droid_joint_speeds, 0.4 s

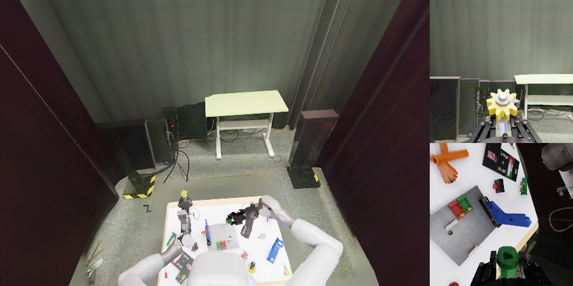R joints 67 54 -87 -90 -10 -38 38, 420 -90 238, 5 69 -72, 38 66 65, 33. L joints -33 34 73 -85 -34 -27 60, 572 177 310, 98 4 21, 4 -100 3, 20. Camera -55 -9 1386, 71 -2 -71, -6 -100 -3

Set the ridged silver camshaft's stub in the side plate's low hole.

[0.00, 0.00, 0.00, 0.00, 0.00, 0.00, 0.00, 1.00, 0.04, 0.12, 0.06, 0.07, 1.07, 0.05, 0.09, 1.00]
